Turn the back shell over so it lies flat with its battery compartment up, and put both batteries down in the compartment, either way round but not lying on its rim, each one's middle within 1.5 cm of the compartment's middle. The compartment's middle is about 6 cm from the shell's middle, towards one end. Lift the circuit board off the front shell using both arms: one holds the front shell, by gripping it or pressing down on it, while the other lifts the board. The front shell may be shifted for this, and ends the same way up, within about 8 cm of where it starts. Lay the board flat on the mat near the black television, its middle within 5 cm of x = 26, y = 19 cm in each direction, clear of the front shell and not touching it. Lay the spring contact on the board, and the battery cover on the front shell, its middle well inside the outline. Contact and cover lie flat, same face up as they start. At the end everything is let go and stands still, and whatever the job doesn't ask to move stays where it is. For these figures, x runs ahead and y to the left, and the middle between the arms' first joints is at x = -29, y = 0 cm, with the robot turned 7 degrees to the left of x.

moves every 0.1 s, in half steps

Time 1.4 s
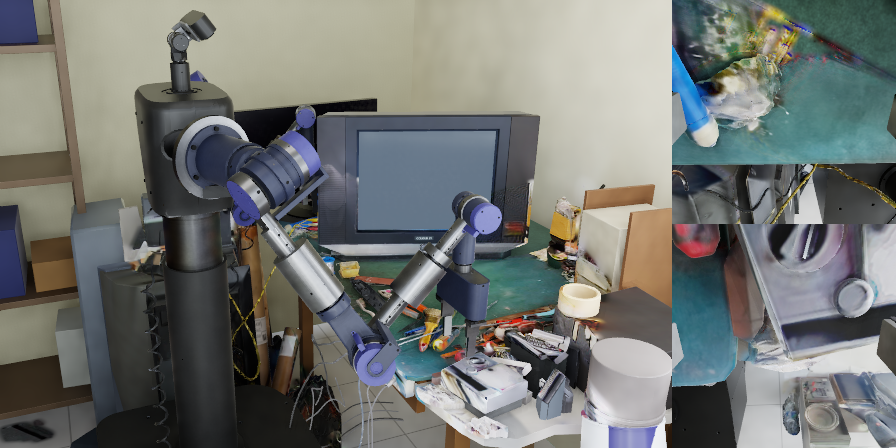C520 R567698591501600499536499407089e516681563 L479695813504600499540498408090e423682797

R499490502500500500468 L494492498500500500460
R504478502498502499468 L484486496500500500460
R504474502499502497486 L484484496500500500473
R504474502 L484484496499502502490
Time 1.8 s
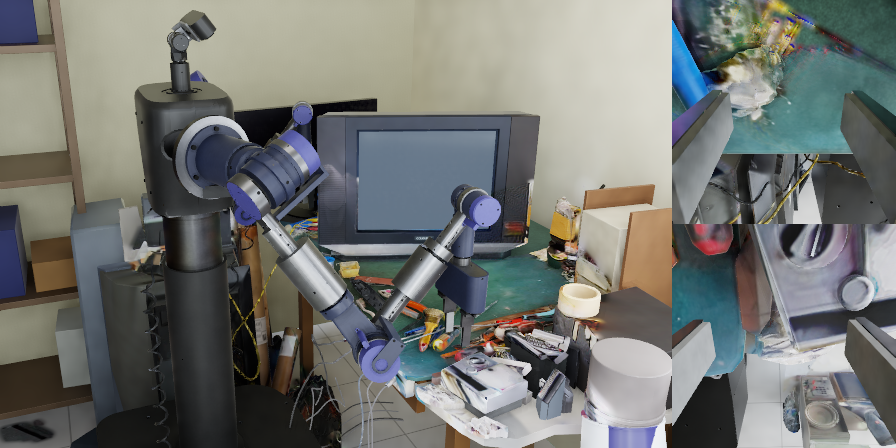C520 R567694593500600500537499407060e518680564 L477692813504600499540498409048e424681797

R504474502 L485482494
R504474502e526484493 L485482494
R504484500e518488488 L491492496
R506496496 L496502498e493500508
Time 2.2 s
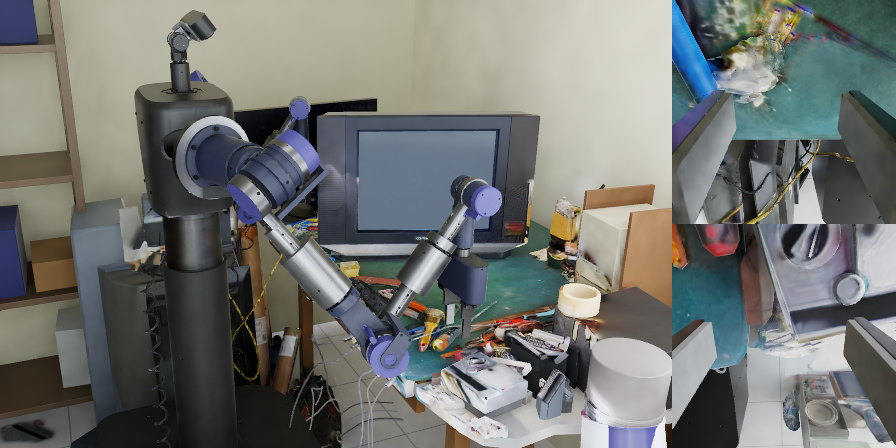C520 R567689593501600499537499407058e522678564 L474688812504600499540497408045e426680797

R506500496 L496504498e490502509
R503500497 L496504500
R503498497 L496504498
R505500498 L496504498
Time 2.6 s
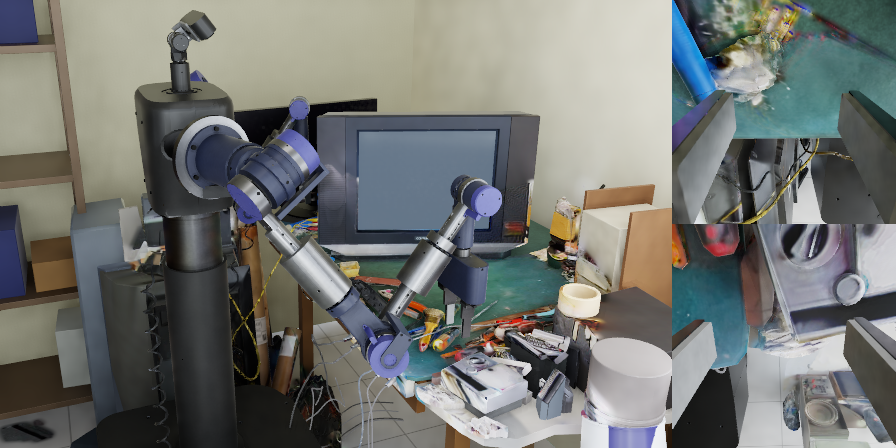C520 R567689593501600499537499407058e522678564 L474689812504600498540497408045e426680798

R503500499
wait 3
R501502507e500500504
R503508525503504503500e501500518
R505514552504508506500e501500535
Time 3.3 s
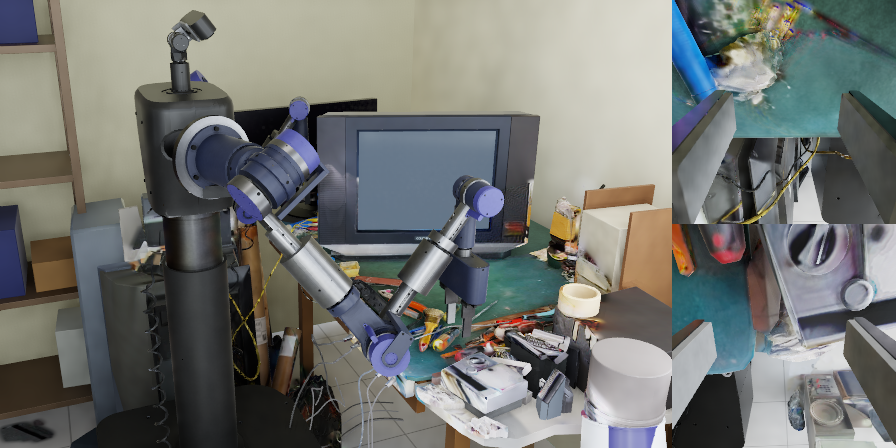C520 R568690597500600500534500406058e522678567 L474689812504600498540497408045e425681798

R506520580504510506500e502498553
R505524604504512506500e501496567
R501524624504516506500e498494579
R496524643504518506500e498488590
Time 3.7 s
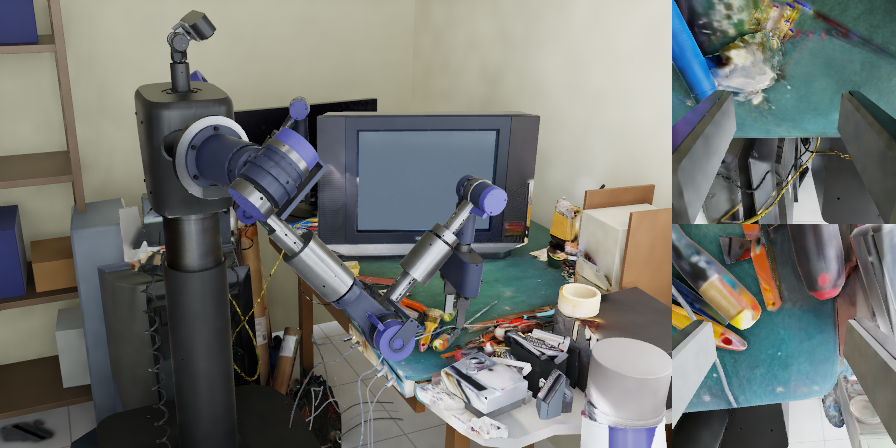C520 R568696620495600503522504402058e522676581 L474689812504600498540497408045e425681798

R489522660502516505500e495482597
R479520668498516504500e493476603
R470514674497518501500e489468606
R461508674496518498500e485462606
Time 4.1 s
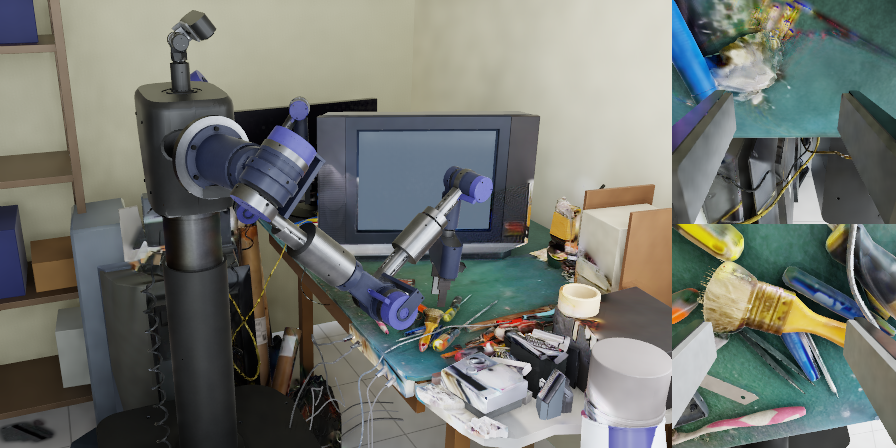C520 R563700657493600503506503400058e520671603 L474689812504600498540497408045e425681798

R454504671494516493500e481458605
R448500665494516489500e476452600
R444496652495516487500e474450595
R446492638493516484500e471448587
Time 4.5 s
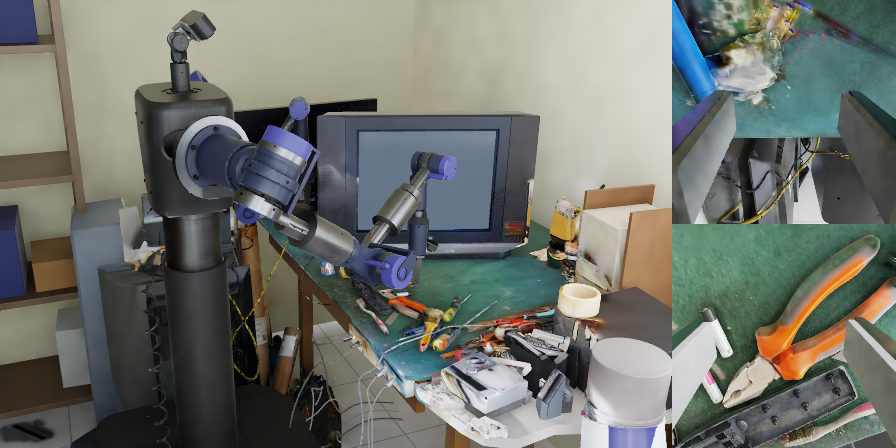C520 R552701690502600498491498400058e515661624 L474689812504600498540497408045e425681798

R449490620495514481500e471450577
R453488604498512480500e469454565
R460488587499512480500e470456557
R466488573499510482500e474462548
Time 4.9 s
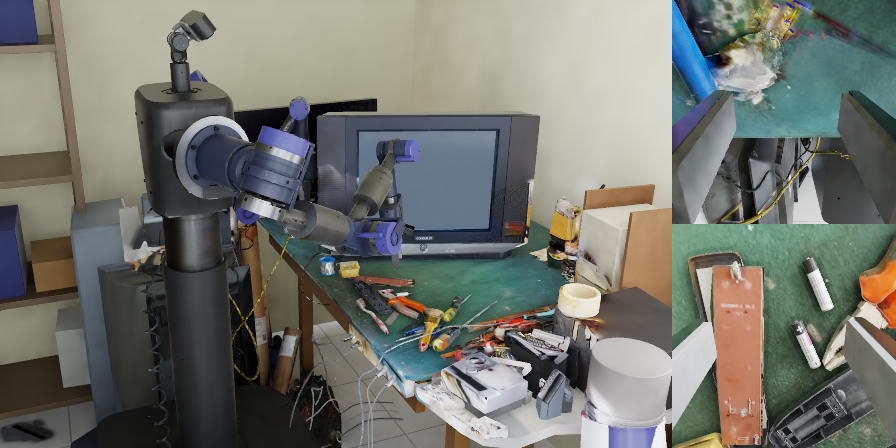C520 R544699710514599495481498402058e509653636 L474689812504600498540497408045e425681798

R475490555500508485500e479468537
R482492538501506487500e483478526
R489496521500504494500e489488515
R497498507e496494505
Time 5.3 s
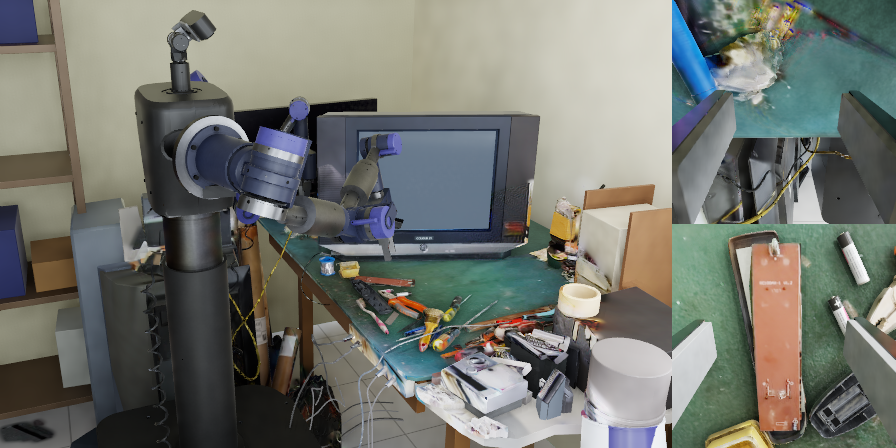C520 R539698719523597494476500403058e506647642 L474689812504600498540497408045e425681798

hold
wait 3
L497502501502498501500e498502499
L490510504507496503500e491506494
L479520509512494507500e482510491
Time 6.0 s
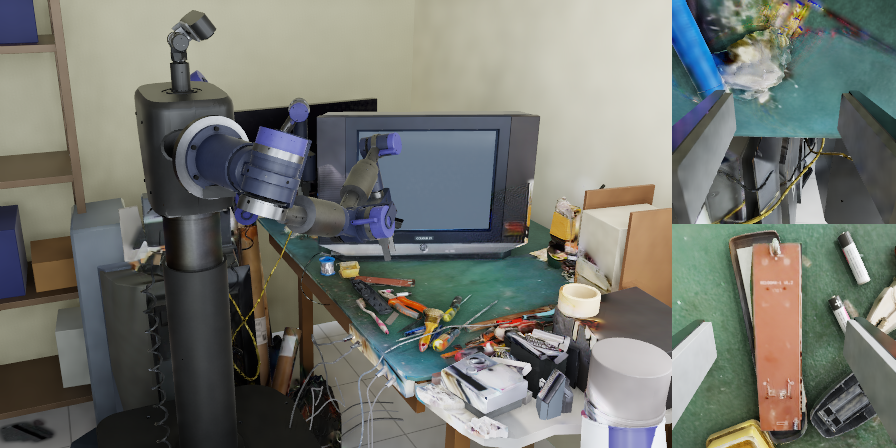C520 R539698719523597494476500403058e505647643 L472690813502600502542502409045e423681797

L469526513515492511500e473514487
L456530517518490514500e466518484
L448532517524488516500e459520479
L441530517528488516500e452522476
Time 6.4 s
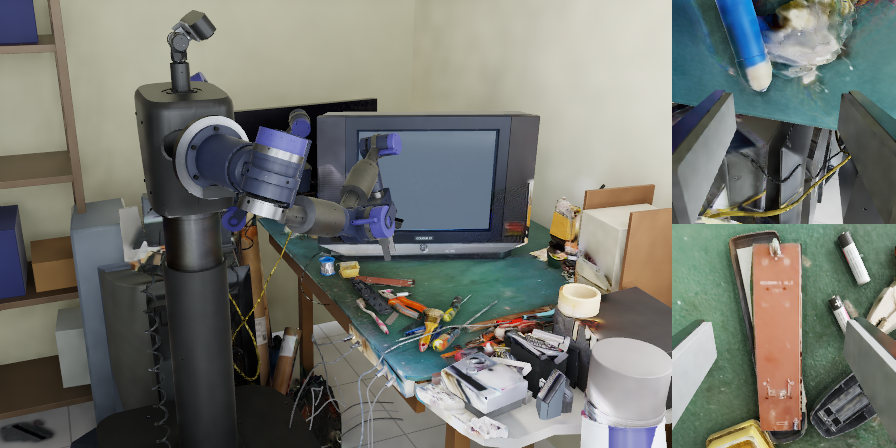C520 R539698719523597494476500403058e505647643 L462697817491598518548521415045e416685794

L433528516530490517500e446522474
L429522514530490517500e442520472
L429512514533490515500e442518472
L429506510533492515500e442514472
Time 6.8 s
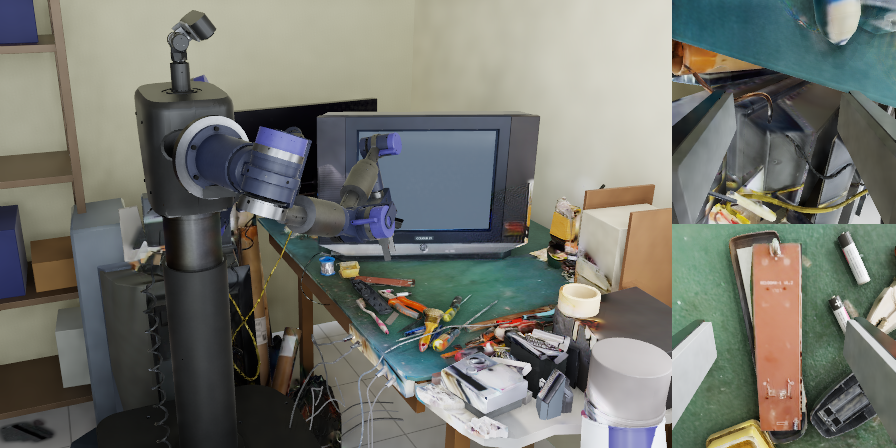C520 R539698719523597494476500403058e505647643 L447700820477589540550546426045e404689788

L431500506531492515500e442512472
L436494502528494511500e446510474
L442490498526496511500e450508475
L450488497522496509500e457506478
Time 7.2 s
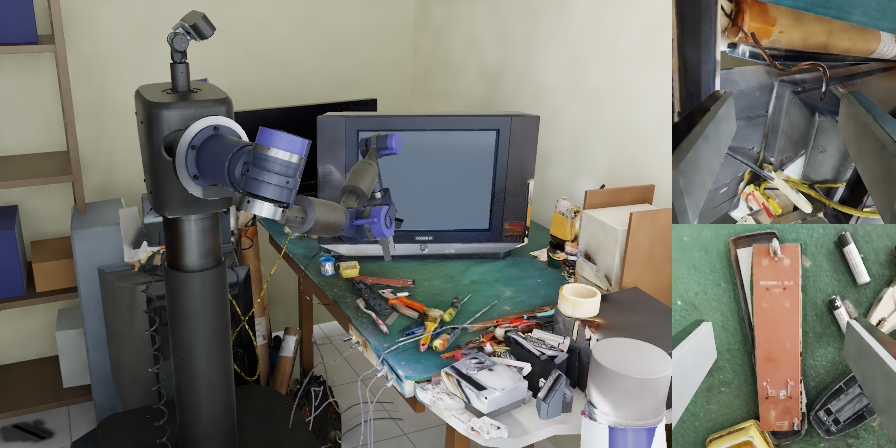C520 R539698719523597494476500403058e505647642 L434699821468576556548564440045e393691783

L460488497517498507500e464504481
L471490497513500505500e473502487
L484494498507498503500e483500493
L494498500e494500498
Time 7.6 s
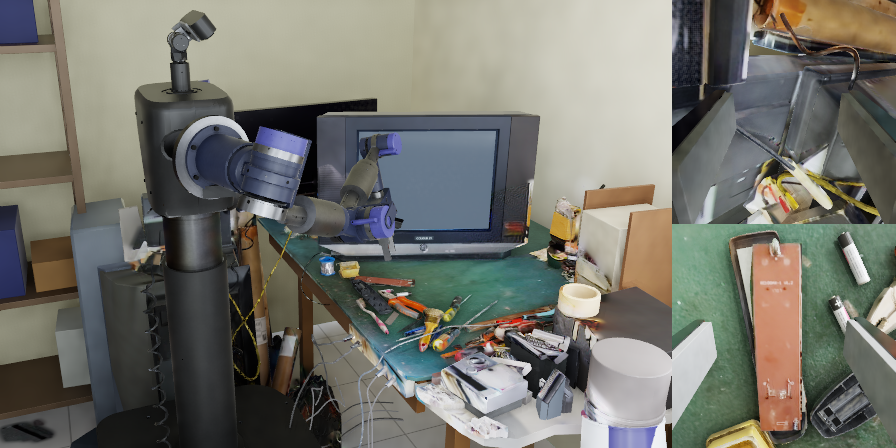C520 R539698719523597494476500403058e505647642 L429697820465570562546570446045e389692779

hold
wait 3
L521512463493506495500e508502480
L576534367473522487500e537504431
L623538263450540480500e567500378
